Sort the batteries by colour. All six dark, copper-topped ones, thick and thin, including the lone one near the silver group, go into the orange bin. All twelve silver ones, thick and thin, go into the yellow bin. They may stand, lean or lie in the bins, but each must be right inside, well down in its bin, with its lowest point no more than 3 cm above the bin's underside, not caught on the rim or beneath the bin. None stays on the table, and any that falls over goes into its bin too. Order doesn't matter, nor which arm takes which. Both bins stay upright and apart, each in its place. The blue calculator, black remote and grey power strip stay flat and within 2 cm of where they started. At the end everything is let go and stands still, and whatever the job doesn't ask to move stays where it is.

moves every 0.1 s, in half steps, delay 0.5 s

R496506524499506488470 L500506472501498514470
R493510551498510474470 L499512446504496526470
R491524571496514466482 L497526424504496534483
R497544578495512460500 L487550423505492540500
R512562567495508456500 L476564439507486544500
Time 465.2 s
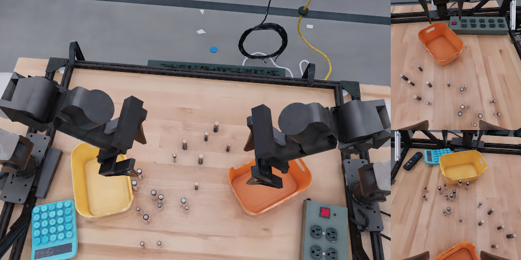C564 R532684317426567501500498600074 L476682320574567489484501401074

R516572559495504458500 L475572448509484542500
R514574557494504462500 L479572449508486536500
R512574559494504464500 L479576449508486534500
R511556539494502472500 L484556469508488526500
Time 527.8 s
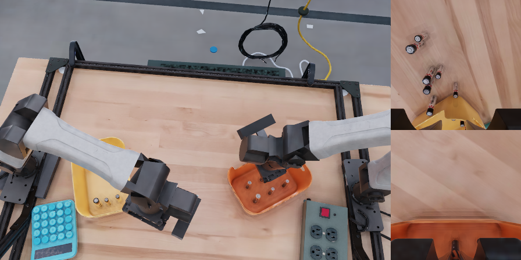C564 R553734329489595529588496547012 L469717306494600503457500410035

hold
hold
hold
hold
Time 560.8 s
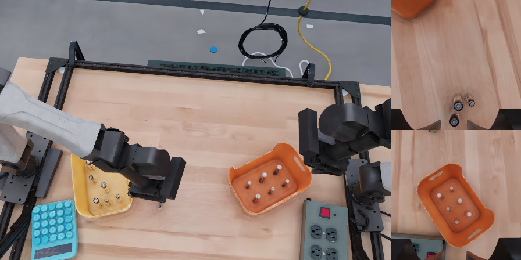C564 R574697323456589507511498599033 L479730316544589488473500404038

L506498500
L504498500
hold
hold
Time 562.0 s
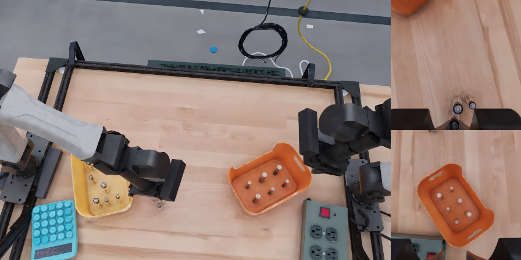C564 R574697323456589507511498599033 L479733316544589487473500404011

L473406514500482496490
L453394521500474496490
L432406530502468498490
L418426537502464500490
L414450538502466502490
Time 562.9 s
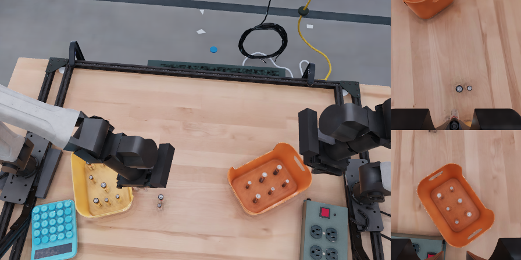C564 R574697323456589507511498599033 L473717318547588491483499401011

L426542539502464502490
L434548536502466502490
L462530527502474498490
L485524519502480494490
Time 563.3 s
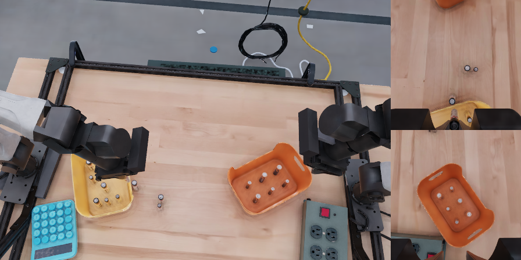C564 R574697323456589507511498599033 L460713322548588498498499400011

L499524514501484490490
L497530512501484492490
L497526512501486492490
L503518510501488492490
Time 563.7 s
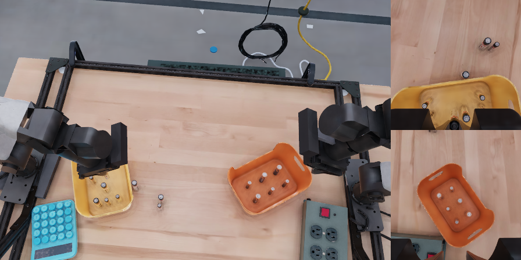C564 R574697323456589507511498599033 L447721327543590505512500401011

L507512508499490490490
L505510508499490490490
L503512508499490492490
L501512510502490494490
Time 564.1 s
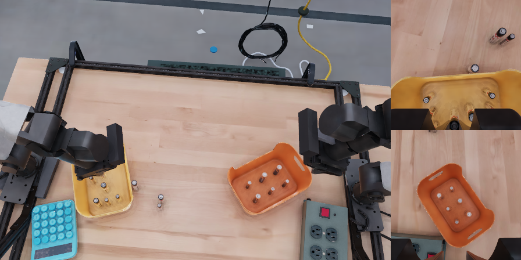C564 R574697323456589507511498599033 L444726328542591508517501402011

L503510510502492494490
L503506510502492494490
L503502508502494494490
L503500508502494494490
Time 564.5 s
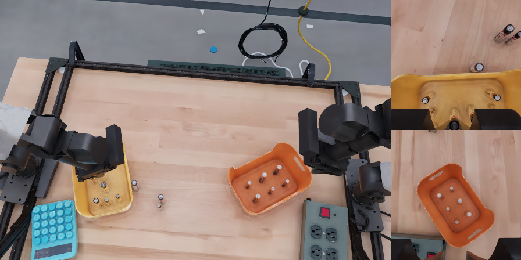C564 R574697323456589507511498599033 L444729328542590509520501402011

L503498508502494496490
L503498508502494496490
L501498508502494496490
L500498506502496496490
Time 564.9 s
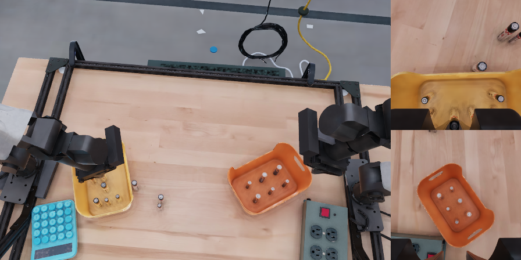C564 R574697323456589507511498599033 L444731328543590510521500402011

L500498506
hold
hold
hold
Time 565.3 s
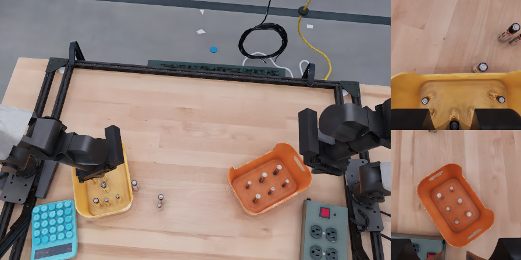C564 R574697323456589507511498599033 L444731328543589510522501402011

hold
hold
L500498498500500500528
L500498498500500500528
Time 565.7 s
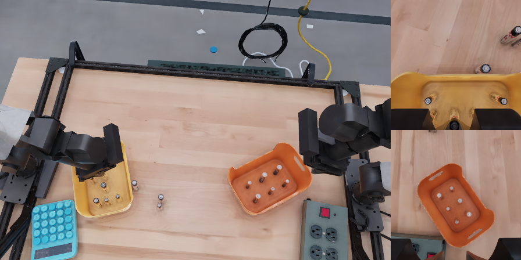C564 R574697323456589507511498599033 L444731329545589512524501403011

L504466498498492500525
L510436495498486502500
L529420488496470504500
L547418481496460504500
L551446477497452510500
L546468475495448514500
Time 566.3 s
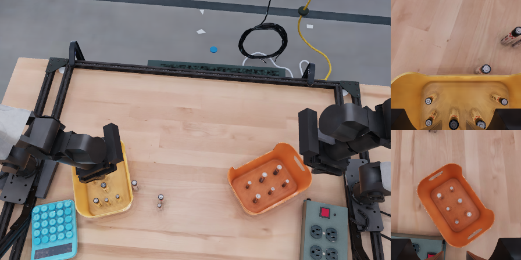C564 R574697323456589507511498599033 L444731329545589512524501403037

L550482475495444514500
L556484472495442512500
L562488470497442510500
L564490468497442510500
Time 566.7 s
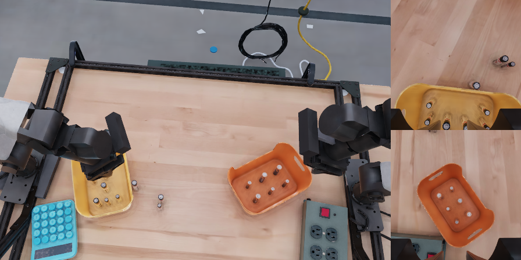C564 R574697323456589507511498599033 L452719328545588516538497407038

L564498470497442510500
L562504470497442510500
L558514470497444510500
L556518468497444510500
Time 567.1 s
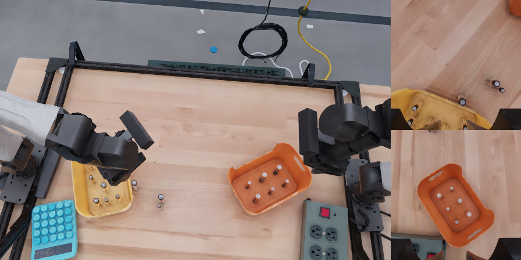C564 R574697323456589507511498599033 L461716324536590523558498418038

L546532471495444510500
L539542475495444510500
L515536483497460510500
L501540488499474510500
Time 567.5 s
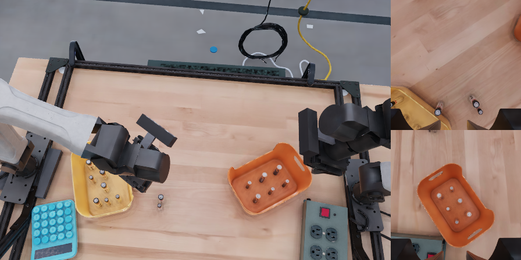C564 R574697323456589507511498599033 L476715318525592530580498441038

L491538491498488506500
L493542492498494504500
L493548492498496506500
L495544490
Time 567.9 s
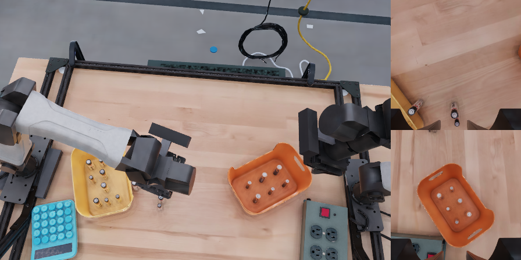C564 R574697323456589507511498599033 L486720315514593533593499464038

L499540490
L497538490
L495538490
L495538490
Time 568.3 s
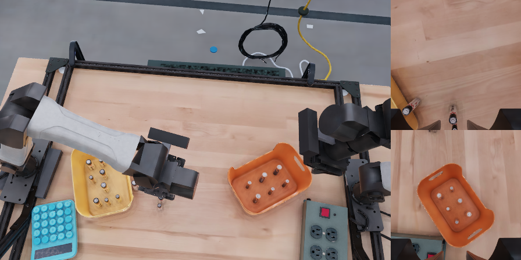C564 R574697323456589507511498599033 L486724315510593534596500472038

L495538490
L495532490
L495524490
L495520490
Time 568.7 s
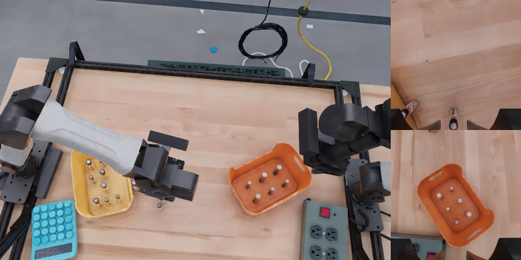C564 R574697323456589507511498599033 L486728315510594534596500473038

L495520492
L493518492498500506500
L493518490498502506500
L493516492
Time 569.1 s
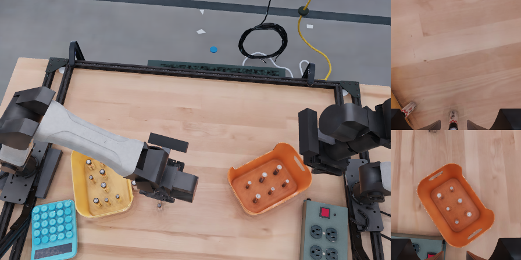C564 R574697323456589507511498599033 L486731315510594534596500473038

L495510492
L498504494
L498500496
hold
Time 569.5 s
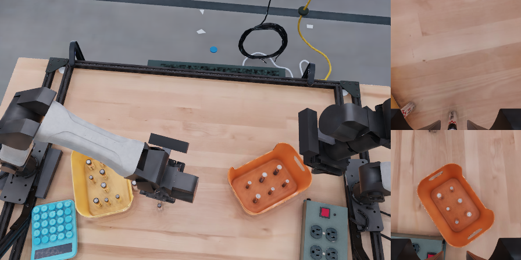C564 R574697323456589507511498599033 L486731315510594534596500473038

hold
hold
L500500500500500500462
L500498500500500500462
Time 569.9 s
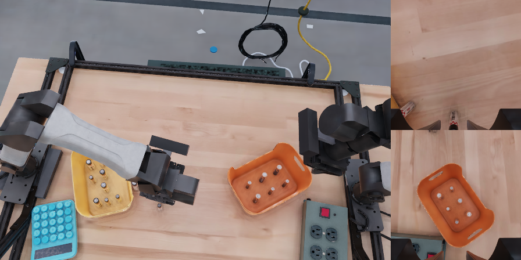C564 R574697323456589507511498599033 L486733314508594533596502473038

L500498500500500500476
L500500500500500500490
L500478500500502500490
L498458500500504500490
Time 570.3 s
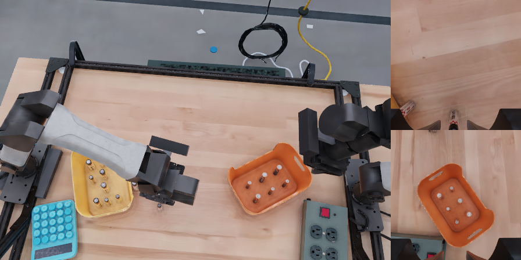C564 R574697323456589507511498599033 L485733314508594533596502473031

L496438500
L496418502500508498490
L484388505500514496490
L467362510500522494490
L435358520498532494490
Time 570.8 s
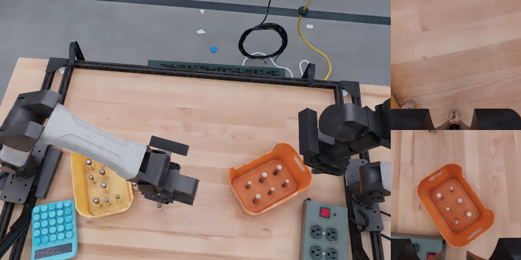C564 R574697323456589507511498599033 L485733314508594533596502473011

L410368528500542496490
L396424533500544500490
L392478535502544506490
L408514530503540508490
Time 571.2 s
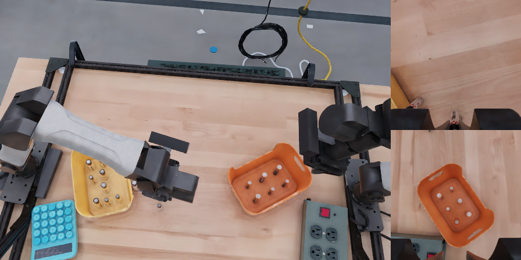C564 R574697323456589507511498599033 L483726314507594533595504469011

L437538520500536502490
L463548514498532494490
L479552511497526490490
L495536508497520488490
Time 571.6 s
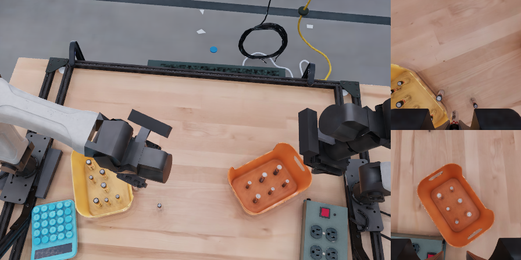C564 R574697323456589507511498599033 L471708318517594530588499453011

L510528503497514486490
L518524501497508484490
L518524503497506486490
L514522503497504488490
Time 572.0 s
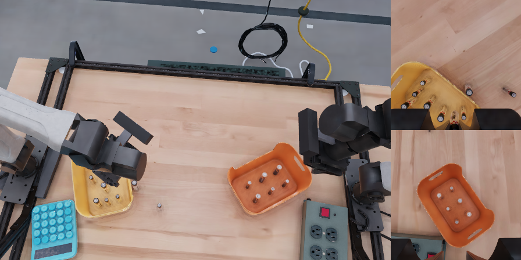C564 R574697323456589507511498599033 L456717321515595528578506438011

L514516503497504490490
L514512503497502490490
L512508503497502492490
L510510503498502494490
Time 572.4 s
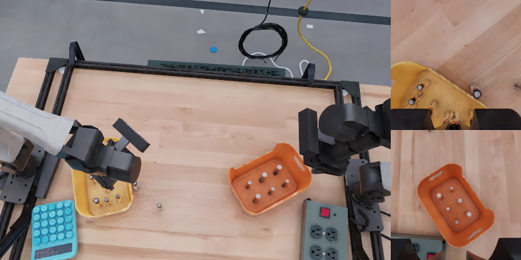C564 R574697323456589507511498599033 L454725322517595527574506433011

L508510505
L506512506
L504508506
L506504506
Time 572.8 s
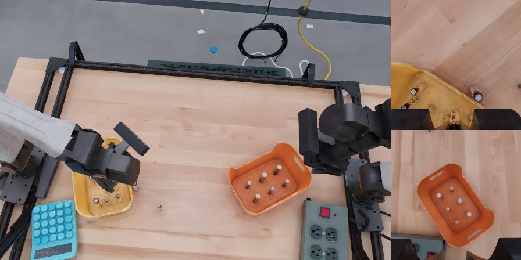C564 R574697323456589507511498599033 L454729322520595526572504431011

L506500506
L506500506
L504498506
L502498506
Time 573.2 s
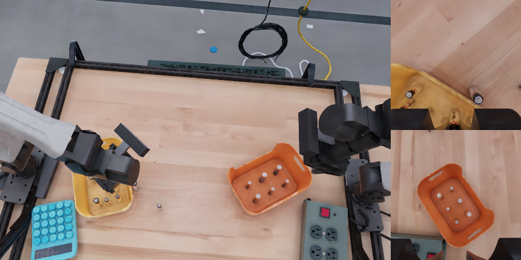C564 R574697323456589507511498599033 L454731322522594525572502430011

L502498506
hold
hold
hold
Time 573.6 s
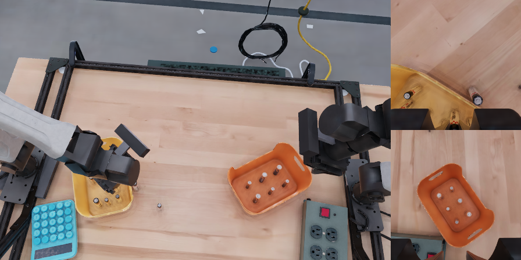C564 R574697323456589507511498599033 L454732321522594525572501430011

hold
L500498500500500498524
L500498500500500498524
L504466498500502498522
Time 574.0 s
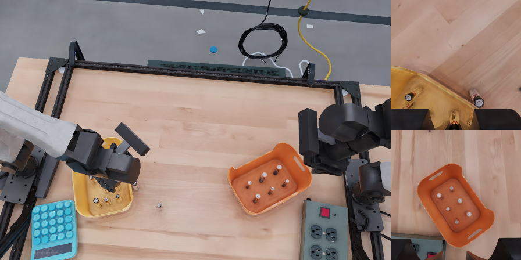C564 R574697323456589507511498599033 L455732322522594525572502431011

L508434495500506498500
L527396486500514498500
L548368475500520496500
L558390466500524500500
L552430465502528506500
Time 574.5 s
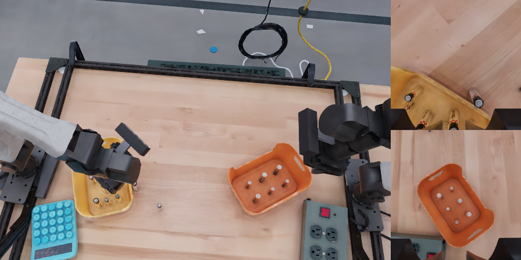C564 R574697323456589507511498599033 L455732322522594525572502430035

L542470461505530516500
L514492473505522518500
L524504472503522512500
L536514470503524508500
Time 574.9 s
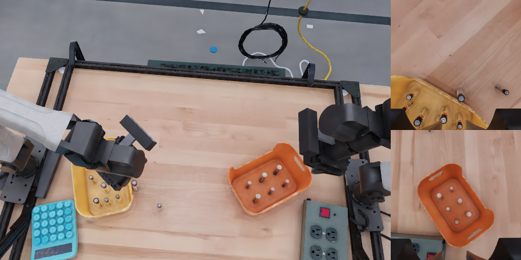C564 R574697323456589507511498599033 L463716320529593523568497427035

L558526460502528506500
L552522463500522504500
L544536467498520500500
L538550471498518496500
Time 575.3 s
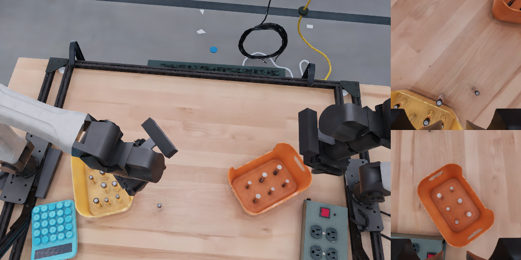C564 R574697323456589507511498599033 L472710315529593520559499420035

L540562471498520496500
L530558474500516498500
L515558481500512500500
L505550486500508498500
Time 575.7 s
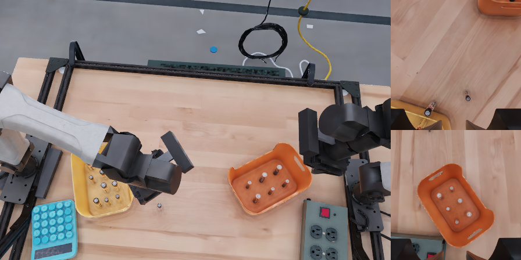C564 R574697323456589507511498599033 L478715312527595519551503414035

L501546488500506498500
L501544488
L503538488
L501534488
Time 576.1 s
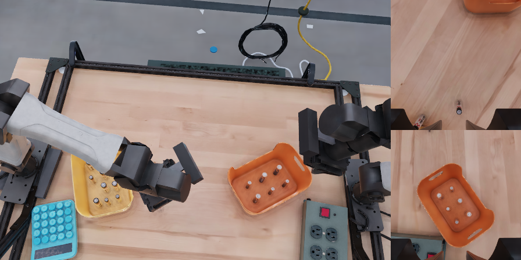C564 R574697323456589507511498599033 L483723309529594516545502411035

L499530490
L499530490500504502500
L497530490
L495530490
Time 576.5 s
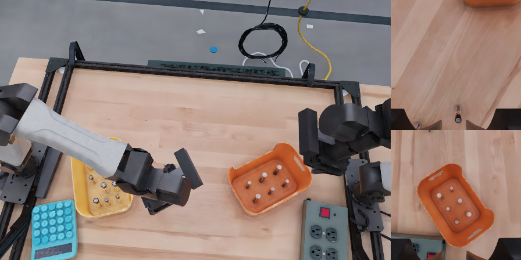C564 R574697323456589507511498599033 L483729309530594516543501410035

L493524492
L493518492
L495514490
L495512490
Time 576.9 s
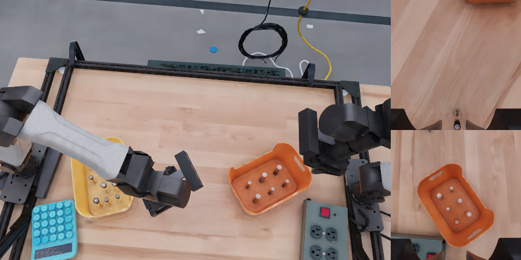C564 R574697323456589507511498599033 L484732309531594515543501410035

L493512492
L494510494
L494506496
L496504498
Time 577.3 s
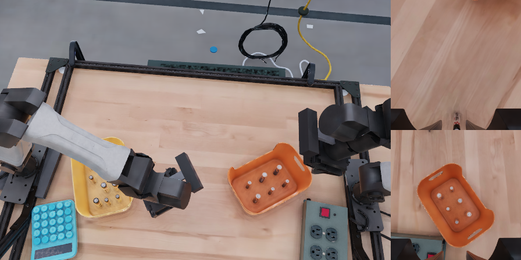C564 R574697323456589507511498599033 L484734309531594515543501410035

hold
hold
hold
hold
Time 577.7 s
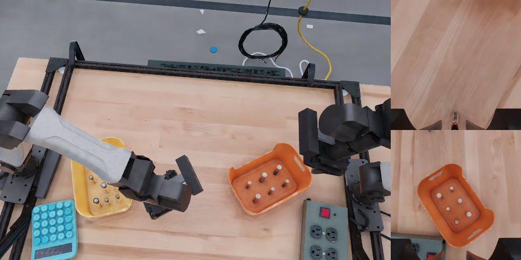C564 R574697323456589507511498599033 L484735308530594515542501409035

L502498500500502500466
L500498500500502500466
L500498500500500500480
L500500500500500500493
L496466504500502500493
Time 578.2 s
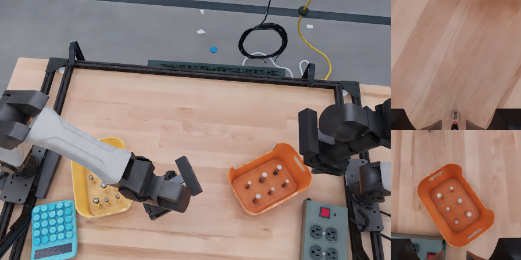C564 R574697323456589507511498599033 L483736308530594515541501409035

L492434507500502500493
L473396522500506500493
L460360535498508496493
L447364544497510492493
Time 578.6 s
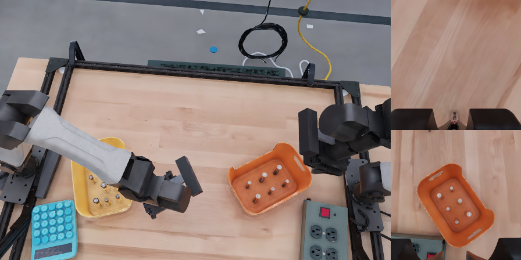C564 R574697323456589507511498599033 L483736308530594515541501409008

L439390554498510494493
L430428561500510498493
L435468548502508506493
L429492549503508508493
L431498549500510504493
